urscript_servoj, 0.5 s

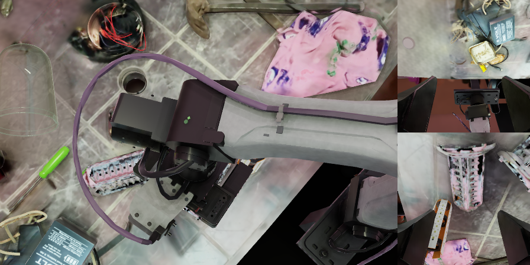R joints 30 92 66 -62 -11 -70, 232 -95 92, -7 19 -98, 98 18 -4, 87. L joints 10 85 109 -88 5 10, 272 269 310, 44 -1 -90, -2 -100 0, 87. Camera 149 0 764, 18 -19 -96, -71 -70 0
servoj([0.5248, 1.6008, 1.1473, -1.0894, -0.1991, -1.2229]) # right
rq_move(1) # right
servoj([0.1738, 1.4906, 1.9063, -1.5305, 0.0870, 0.1743]) # left
rq_move(0) # left

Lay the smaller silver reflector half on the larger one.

servoj([0.5142, 1.5490, 1.0999, -1.0469, -0.2321, -1.2816]) # right
rq_move(0) # right
